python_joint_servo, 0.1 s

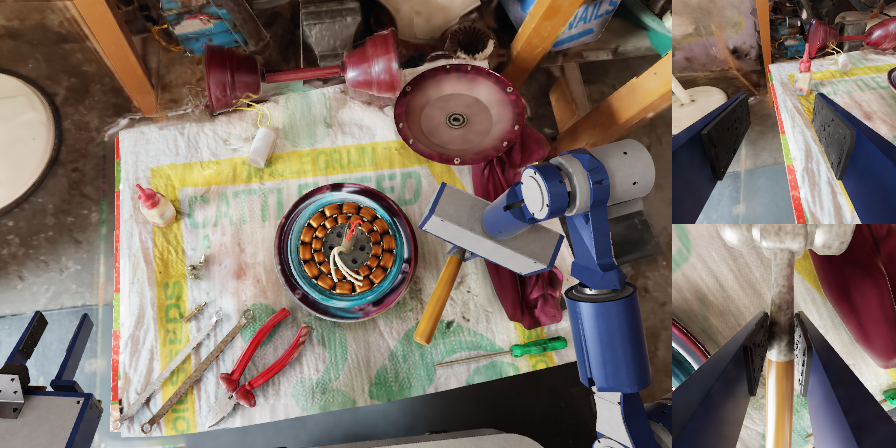R joints -56 109 82 -79 -18 110 40, 483 -160 54, 11 -8 -99, -51 -86 1, 18. L joints -50 -77 108 -151 20 45 -18, 402 378 135, 90 -13 -41, -14 -99 0, 48. Camera 302 83 734, 32 -8 -94, -9 -99 5
right.servo_j([-0.985, 1.895, 1.432, -1.387, -0.313, 1.920, 0.702])
right.gripper.move(0.018)
left.servo_j([-0.869, -1.346, 1.890, -2.633, 0.345, 0.793, -0.310])
left.gripper.move(0.048)

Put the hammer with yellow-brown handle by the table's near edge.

right.servo_j([-1.115, 1.974, 1.358, -1.552, -0.423, 2.009, 0.933])
right.gripper.move(0.000)
left.gripper.move(0.049)
